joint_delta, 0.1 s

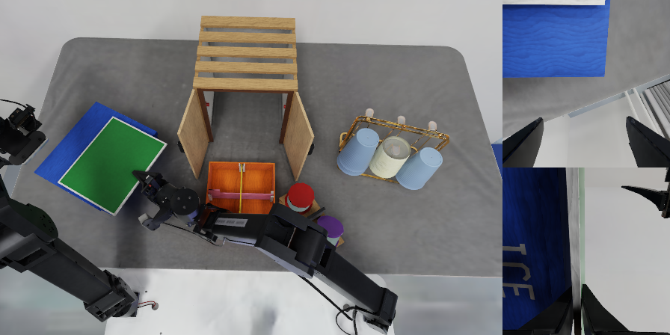R joints 66 139 87 53 10 -92, 301 289 117, 56 83 -2, 0 2 100, 5. L joints 35 108 111 -80 -5 152, 323 543 195, 11 22 -97, -89 45 0, 66. Camera 1 1 855, 40 0 -92, 2 -100 1

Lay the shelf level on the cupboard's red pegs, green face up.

R526416418542515514495 L500500500500500500499
